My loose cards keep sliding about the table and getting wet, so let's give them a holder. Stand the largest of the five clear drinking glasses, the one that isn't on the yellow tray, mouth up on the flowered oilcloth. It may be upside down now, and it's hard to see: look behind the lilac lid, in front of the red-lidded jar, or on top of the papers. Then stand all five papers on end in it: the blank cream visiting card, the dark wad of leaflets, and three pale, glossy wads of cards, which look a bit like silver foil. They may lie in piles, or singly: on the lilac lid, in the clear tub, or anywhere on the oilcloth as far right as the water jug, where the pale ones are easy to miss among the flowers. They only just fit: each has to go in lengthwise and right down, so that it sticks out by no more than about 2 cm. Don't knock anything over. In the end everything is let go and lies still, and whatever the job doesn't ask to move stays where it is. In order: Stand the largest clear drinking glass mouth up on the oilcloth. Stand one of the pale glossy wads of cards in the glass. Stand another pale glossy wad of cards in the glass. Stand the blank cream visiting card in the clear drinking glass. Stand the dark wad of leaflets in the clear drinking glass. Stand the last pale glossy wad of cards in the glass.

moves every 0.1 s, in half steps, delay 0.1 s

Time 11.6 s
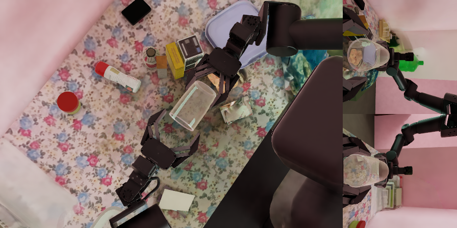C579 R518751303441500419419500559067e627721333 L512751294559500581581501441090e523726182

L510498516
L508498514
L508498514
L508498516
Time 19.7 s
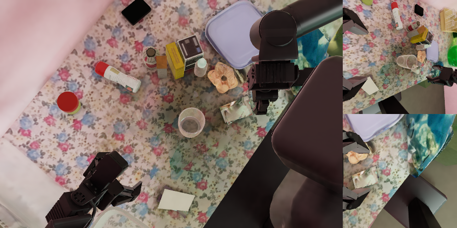C579 R560785313501600500511500401078e615708354 L476758264543579544571500430089e489695164

R492522484500460500500
R494524490500474500500
R496524494500490502500e480494506
R500522496500496500500e484488512
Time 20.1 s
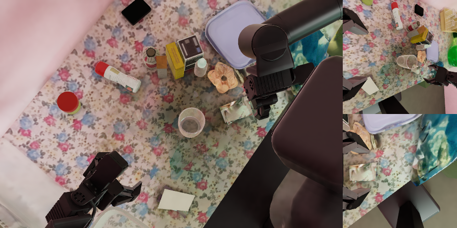C579 R559790310500600500529500404078e609709353 L476758264543579544571500430089e489695164

R500516502502494500500
R498516502
R498514496500496500500
R500516494e486492508
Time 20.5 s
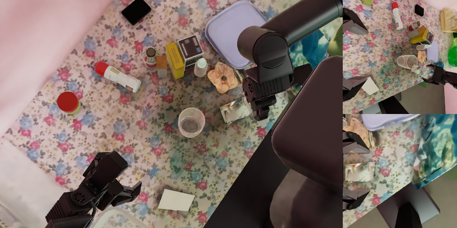C579 R559793311500600501532501405078e607708354 L476758264543579544571500430089e489695164

R500516494500496500500e484488510
R500508502
hold
hold
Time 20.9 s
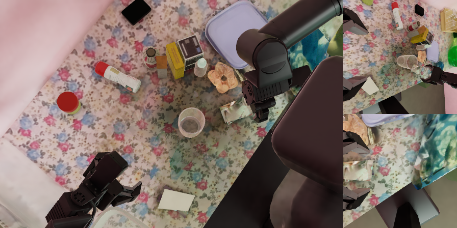C579 R559794310500600501533500406078e606707355 L476758264543579544571500430089e489695164

hold
R500512502500500500492
R500520502498502500492
R502520500498502500494
R504518498
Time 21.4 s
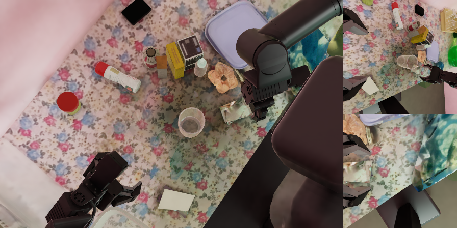C579 R559797311500600500532500405071e606707355 L476758264543579544571500430089e489695164

R504514498
R504514496e492496504
R502514496e490496504
R500514500
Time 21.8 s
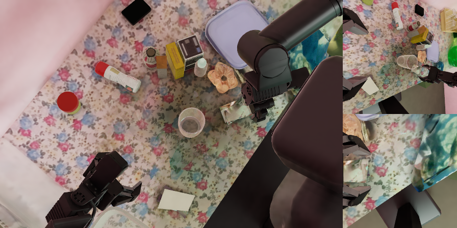C579 R560800311500600500532500405071e605707355 L476758264543579544571500430089e489695164

R498508500500500500479
R498504496500500500479
R498502496500500500485
R498500496500500500494
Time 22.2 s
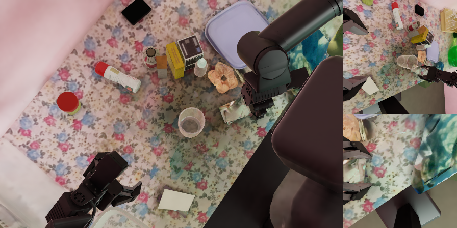C579 R559801311500600500532500405057e605707355 L476758264543579544571500430089e489695164

R500500498500500500494
R500500498500500500494
R500500498500500500504
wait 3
R496454498494506498500
R494410496490510494500
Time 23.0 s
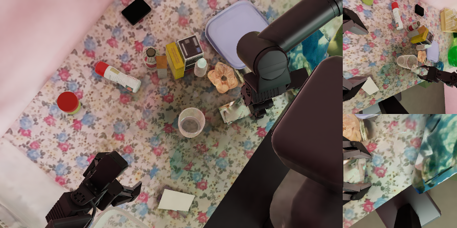C579 R560798309502600497531497405057e604706356 L476758264543579544571500430089e489695164

R478406506486518494500
R472422505480524490500
R472432505478528488500
R470434507478528490500
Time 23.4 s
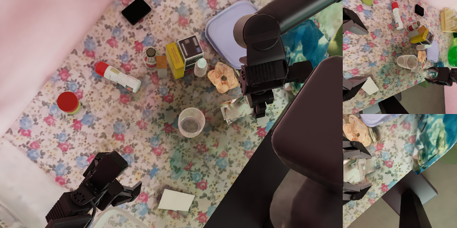C579 R557781307509598481515480403057e604701360 L476758264543579544571500430089e489695164

R474436506478528488500
R474434506480528488500
R474436506480528488500
R476434504478526488500
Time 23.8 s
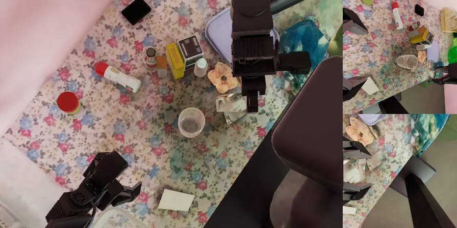C579 R553767306512592462494463407057e604696364 L476758264543579544571500430089e489695164

R476436504478526488500
R476436504480528488500
R478436502478528486500
R480436502478526486500
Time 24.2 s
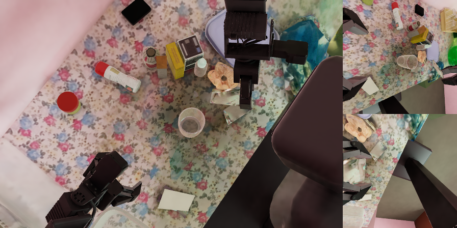C579 R548753304512582444472449419057e605691366 L476758264543579544571500430089e489695164

R480442502478526486500
R480444500478526486500
R480450498478526486500
R480456498478526486500
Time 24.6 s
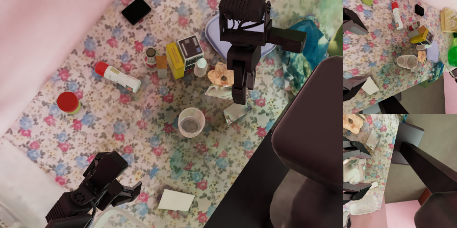C579 R544741303508570429453440436057e607688368 L476758264543579544571500430089e489695164

R482464498478528486500
R482470498476528486500
R484476496476526486500
R484482496476526484500
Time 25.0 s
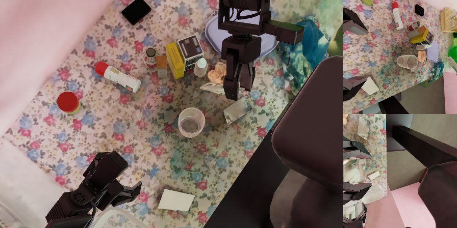C579 R539734302499556417437435458057e611687368 L476758264543579544571500430089e489695164

R484488496476526484500
R484492496476528484500
R484498496476528484500
R484502496476526486500
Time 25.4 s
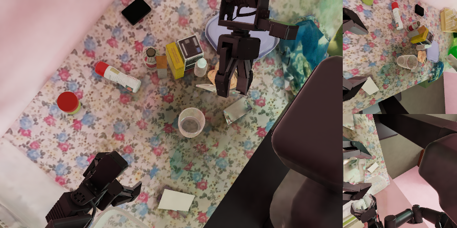C579 R535731301487540410424437483057e614688367 L476758264543579544571500430089e489695164

R484508494476526486500
R484510494476526484500
R486514494476526484500
R484518496476526484500e520526484
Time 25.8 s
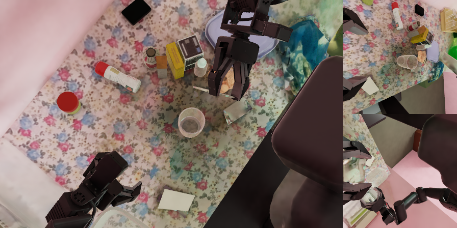C579 R531732300472526407418444509057e617691365 L476758264543579544571500430089e489695164

R484522496474526484500e520528480
R482522492474528486500
R482526492476526484500
R484528492474526484500
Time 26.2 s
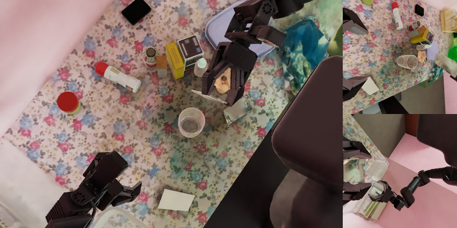C579 R527737299457513411417457534057e620696362 L476758264543579544571500430089e489695164

R482528492474526486500
R484530490474526484500
R484528492474526484500
R484528490476526486500
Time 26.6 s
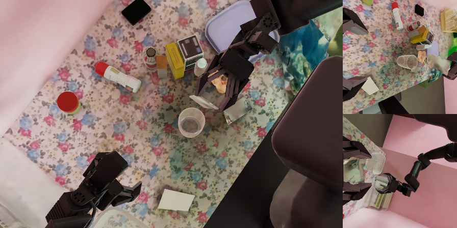C579 R522742298441502420422473557057e621701358 L476758264543579544571500430089e489695164

R486526492478522486500
R488522492480518488500
R490518494484516490500
R496510494490510494500
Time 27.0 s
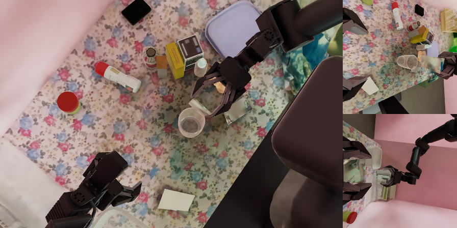C579 R519746297429497429430488570057e622705354 L476758264543579544571500430089e489695164

R496508496492508496500
R492508498490510496500
R492512496488512494500
R492512496488512494500
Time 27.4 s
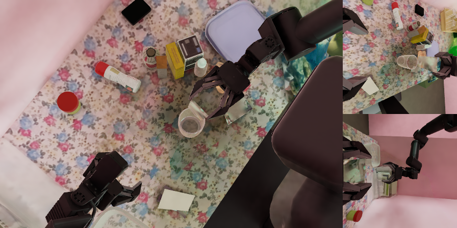C579 R518748297424494435435496576057e623707352 L476758264543579544571500430089e489695164

R494510496492508494500
R498504498496504498500
Re506504494
hold
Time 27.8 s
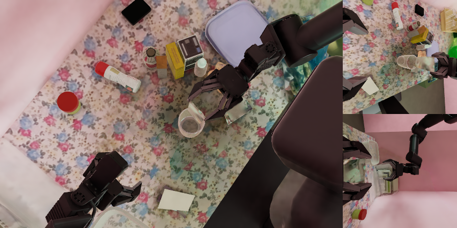C579 R517749296422494438438500578057e623709351 L476758264543579544571500430089e489695164

hold
hold
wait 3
R498516500496500496500
R496532498494500494500
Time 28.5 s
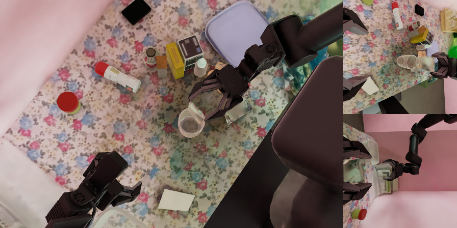C579 R517750297422493438438501578057e623710349 L476758264543579544571500430089e489695164

R496550498496500496500
R500558496
R502542498
R502536498
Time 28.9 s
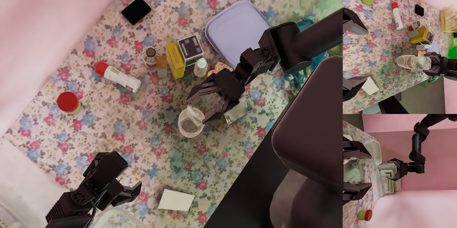C579 R516759296422494438438503578057e620715345 L476758264543579544571500430089e489695164

R502536500
R502536500
R502526500
R500522500
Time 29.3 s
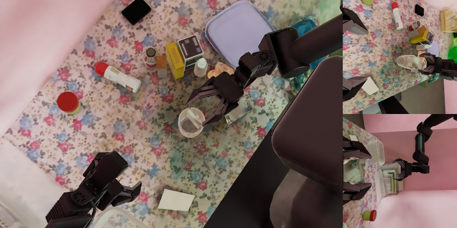C579 R517765296422494438437503578057e617718341 L476758264543579544571500430089e489695164

R500520500
R500518502
R500516502
R500516502
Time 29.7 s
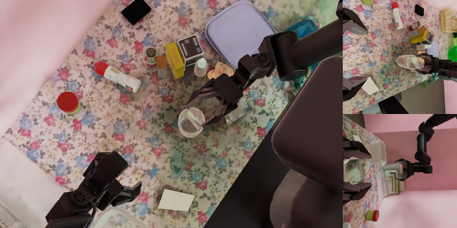C579 R517768296422494438437503578057e615720339 L476758264543579544571500430089e489695164

R500516502
R500512502
R498506502
hold
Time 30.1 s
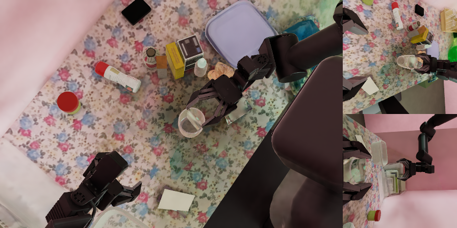C579 R517770296422494438437503578057e614721337 L476758264543579544571500430089e489695164

hold
hold
R500500502500500500514
R500500500500500500513
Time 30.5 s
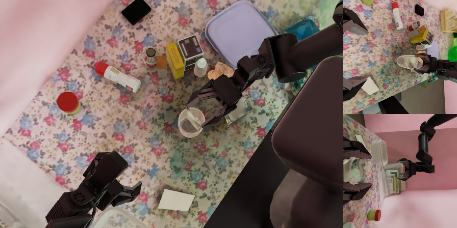C579 R517770296422494438437503578059e614721337 L476758264543579544571500430089e489695164

R500500500500500500511
hold
hold
hold
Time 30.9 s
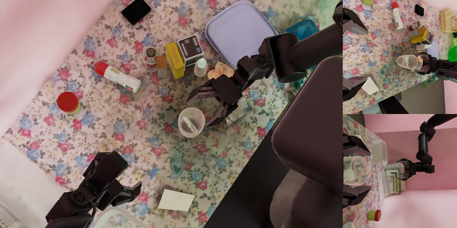C579 R517770296422494438437503578069e616719339 L476758264543579544571500430089e489695164

hold
R524462518502500498500
R547424535504500494500
R551422535514500484494
R536434517522498474494
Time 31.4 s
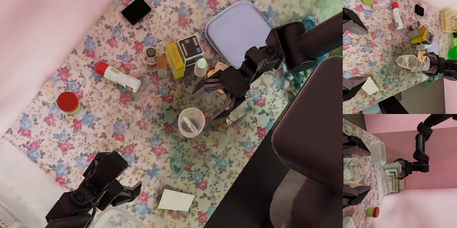C579 R522761301421501439439504579068e624709348 L476758264543579544571500430089e489695164

R526444504525498472495
R520452502525498472500
R516458498525498472500
R512460500525498472500
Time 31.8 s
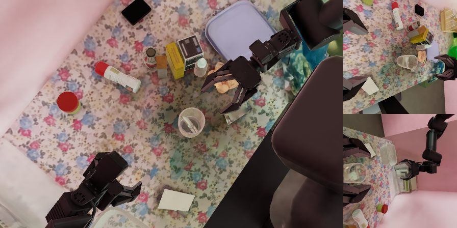C579 R527753302425530441439504579064e634690360 L476758264543579544571500430089e489695164

R508458500525498472500
R506456502526500474500
R506456502526500474500
R508458500526498474500
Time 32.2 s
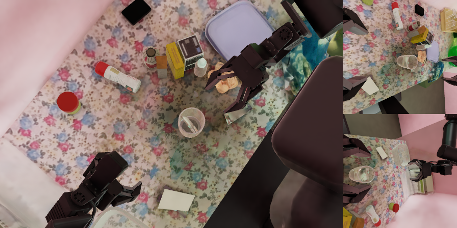C579 R530747302435556449441504580064e634680365 L476758264543579544571500430089e489695164

R506460500528498473500
R504464502528498473500
R500466498526496476500e426534511
R498472500526498478500e404546508
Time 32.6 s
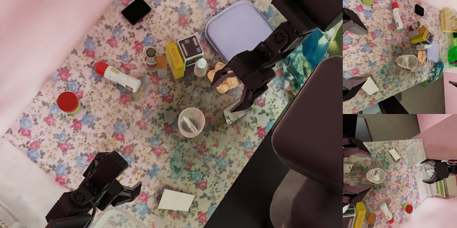C579 R533743303451578461441503581064e624680368 L476758264543579544571500430089e489695164

R498486496526498478500
R500498500526498474500
R500528500522498476500
R502556500520498478500
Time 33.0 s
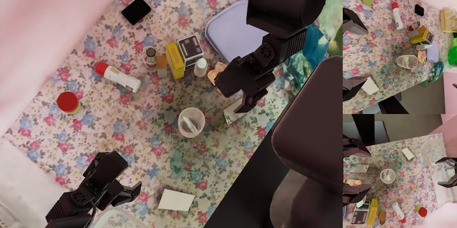C579 R534743303467591476442500581064e606688368 L476758264543579544571500430089e489695164

R512556496514500482500e446494499
R512558496510500484500e462492501
R512568506512500486500
R514576500512500484500
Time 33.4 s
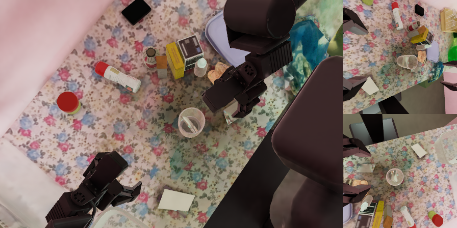C579 R536756302478596484442500582064e595690366 L476758264543579544571500430089e489695164

R514554496508500488500
R514554496506500488500e472502493
R514566500510500486500e466502491
R516574502514500484500
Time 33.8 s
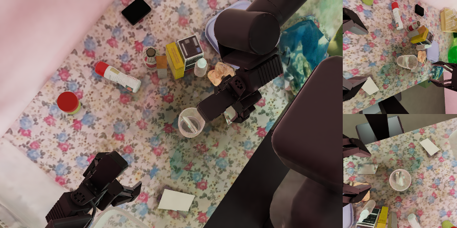C579 R538768302487599490443500582064e590693363 L476758264543579544571500430089e489695164

R510552500508500490500
R512554498506500490500
R512562500508500488500e470510483
R516564496508500486500e464510481
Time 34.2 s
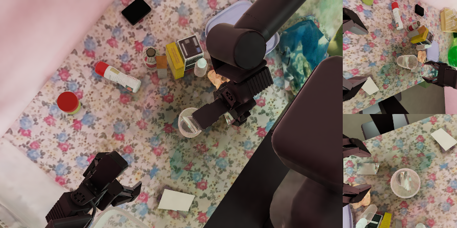C579 R540780301495600495443501582064e584696360 L476758264543579544571500430089e489695164

R510552502508500490500
R506528502506500494500
R506524500
R504526500
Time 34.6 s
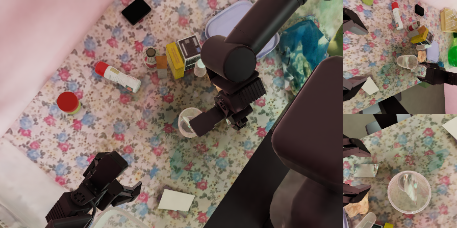C579 R541787302499600499444500583064e580698357 L476758264543579544571500430089e489695164

R506528500e492498498
R506522498e490496498
R502518506
R502516504
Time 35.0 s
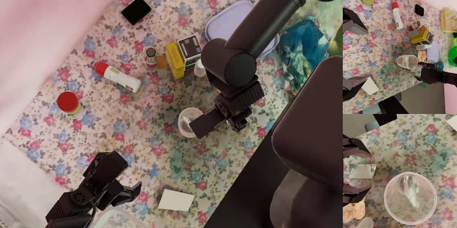C579 R541791302499600499444500583064e579698356 L476758264543579544571500430089e489695164

R502516502
R504518498
R504516500
R506508500
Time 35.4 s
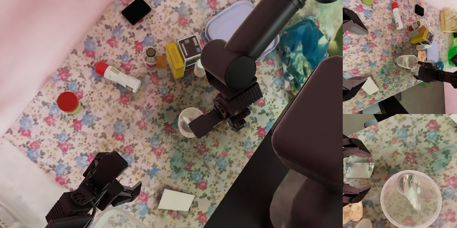C579 R541794302499600499444500583064e579699356 L476758264543579544571500430089e489695164

R504504500
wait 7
R500512502500502500492
R500520502500502500492
R504522502500502498494
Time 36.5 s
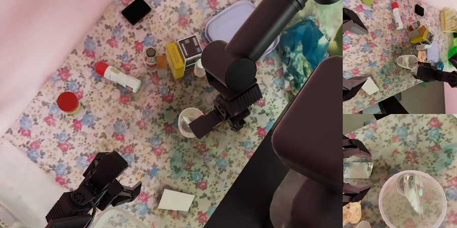C579 R541797302499600500444500583058e579700355 L476758264543579544571500430089e489695164

R504518500
R502514500
R502512500
R500514500
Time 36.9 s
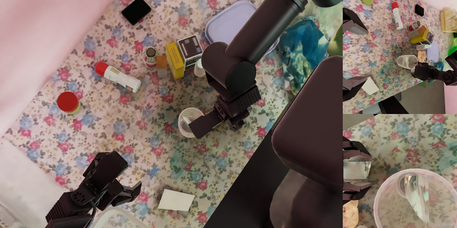C579 R542800302500600500445500583056e579701354 L476758264543579544571500430089e489695164

R502516500
R502510498
R502504498500502500480
R500500498500502500480
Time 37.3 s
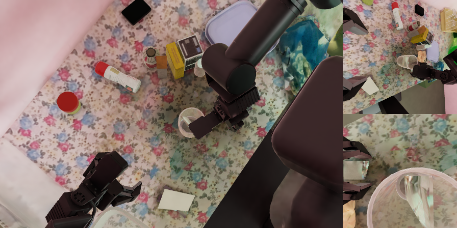C579 R542802302500600500445500583050e579701354 L476758264543579544571500430089e489695164

R500500502500500500486
R500498504500500500493
R500498504500502500493
R500498504500502500493
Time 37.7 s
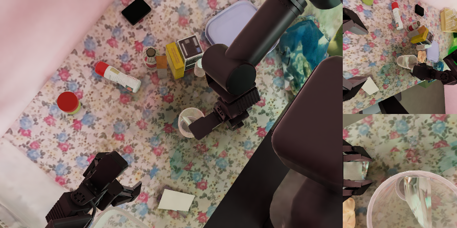C579 R542801302500600500445500583043e579701354 L476758264543579544571500430089e489695164

hold
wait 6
R496454498496500506490
R492408498492498512490
R480402500486498524490
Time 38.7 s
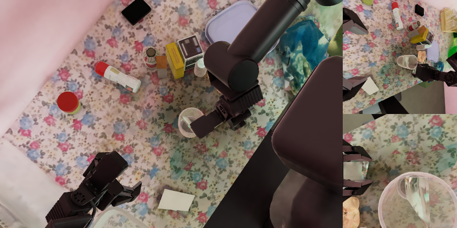C579 R542793301497600496445501583043e584698358 L476758264543579544571500430089e489695164

R476418500481500532504
R484428498477500534500e591466542
R484428498479498534490e595466534
R488430496479498532490
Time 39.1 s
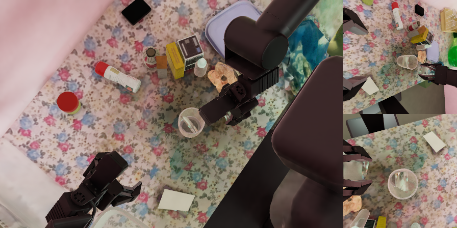C579 R537777301473594481444500583043e598690366 L476758264543579544571500430089e489695164

R488430494477500530504
R488432498479500530500
R488432498479500532490
R492434496479498530490
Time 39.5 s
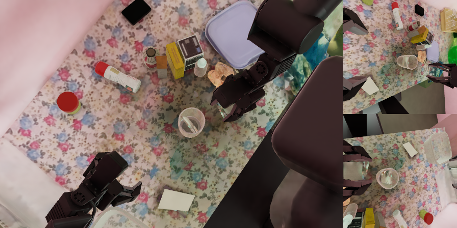C579 R532762299451580466443500582043e615683369 L476758264543579544571500430089e489695164

R494438496479498528504
R490442496479500530500
R490446496477500530490
R490456494477500528490
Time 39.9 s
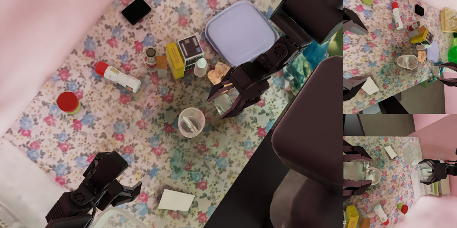C579 R529747298435560453442500581043e627678369 L476758264543579544571500430089e489695164

R486464498479500528504
R484476494479498528500
R482486494479498528490
R480502490477498528490e486554486
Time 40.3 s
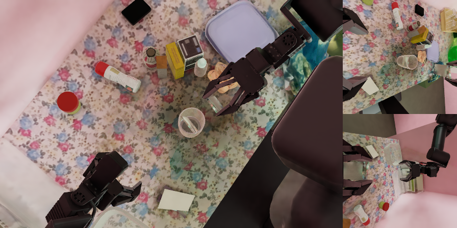C579 R524739297424536445441499581043e630680367 L476758264543579544571500430089e489695164

R476514486477496528504e476570480
R474532486476498526500
R474540488480498522490
R478540488484496516490
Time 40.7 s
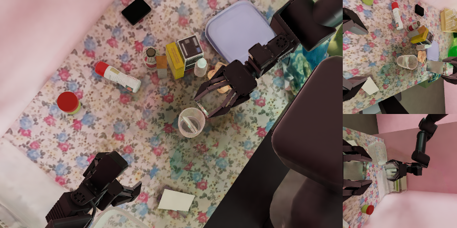C579 R519743295421510440439500580043e624692363 L476758264543579544571500430089e489695164

R482532490488498514504
R484524492490500512500
R490522492494498508490
R490516494494498506490
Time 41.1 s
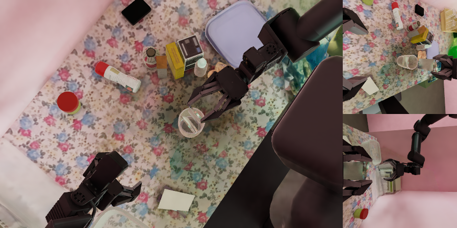C579 R516747294421499438438500579043e618702358 L476758264543579544571500430089e489695164

R490514494494498506504
R490514494494500508500
R490514494494500508490
R494514494496498504490
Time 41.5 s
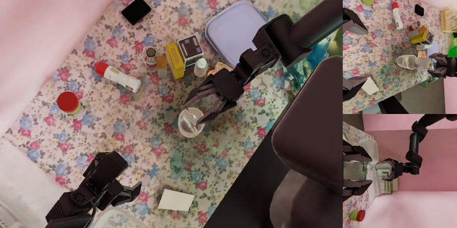C579 R514750294422492438438500578043e615707355 L476758264543579544571500430089e489695164

R496508496498500502504
hold
R500500496500500500490
hold
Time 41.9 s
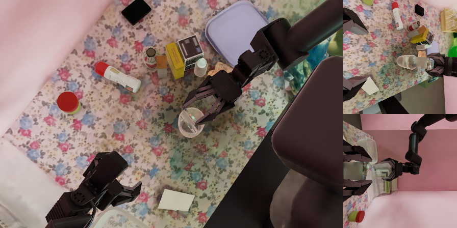C579 R513751294422491438438500579043e614709353 L476758264543579544571500430089e489695164

R500500496500498500504
hold
R498500500500500500490
hold
